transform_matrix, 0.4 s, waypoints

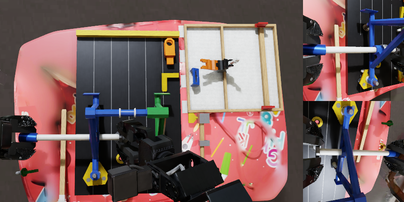R 323 15 97, 32 51 -80, 92 3 39, 24. L 326 223 85, -1 -49 -87, -100 1 0, 21. Camera 301 7 858, 14 -8 -99, -1 -100 8
right matrix: -0.217 0.922 0.320 0.323 0.862 0.027 0.506 0.015 0.458 0.386 -0.801 0.097; gripper: 0.024
left matrix: -0.003 -1.000 -0.005 0.326 -0.870 0.006 -0.492 0.223 0.492 0.003 -0.870 0.085; gripper: 0.021

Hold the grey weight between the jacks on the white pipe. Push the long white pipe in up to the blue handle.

right matrix: -0.215 0.923 0.320 0.323 0.862 0.025 0.506 0.021 0.458 0.385 -0.801 0.097; gripper: 0.008
left matrix: -0.002 -1.000 -0.004 0.326 -0.870 0.004 -0.494 0.223 0.494 0.003 -0.870 0.085; gripper: 0.004
